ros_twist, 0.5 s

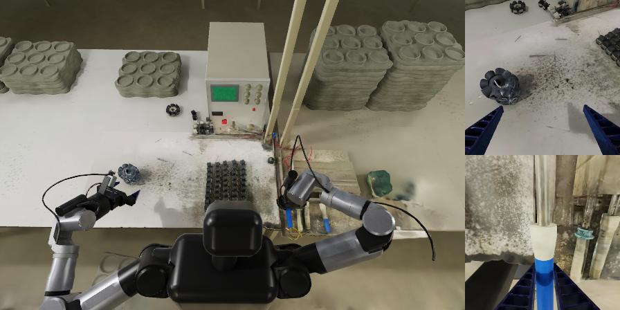R 274 -284 93, 12 1 -99, 4 -100 0, 23. L 337 425 179, 75 -29 -60, -37 -93 0, 103. Camera -109 -15 1203, 51 -1 -86, 0 -100 2

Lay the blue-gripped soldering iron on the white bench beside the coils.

right_twist: {linear: {x: 0.077, y: 0.086, z: -0.084}, angular: {x: -0.02, y: 0.20, z: 0.00}}
right_gripper: {position: 0.000}
left_twist: {linear: {x: 0.000, y: 0.000, z: 0.000}, angular: {x: 0.00, y: 0.00, z: 0.00}}
left_gripper: {position: 0.103}
